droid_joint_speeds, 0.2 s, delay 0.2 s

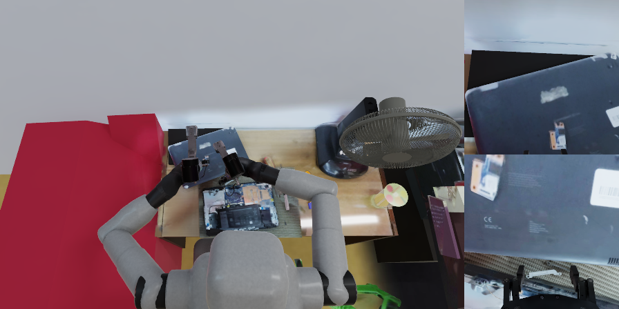R joints 69 11 -93 -75 140 44 -66, 423 24 24, 11 5 -99, 41 -91 0, 65. L joints -43 40 56 -103 -119 34 77, 483 158 89, 47 -2 -88, 6 -100 5, 45. Camera 50 43 1223, 38 -3 -92, -2 -100 2

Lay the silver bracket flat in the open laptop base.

[-0.01, 0.01, 0.00, -0.01, -0.02, -0.01, 0.01, 0.10, 0.00, 0.00, 0.00, 0.00, 0.00, 0.00, 0.00, 0.38]
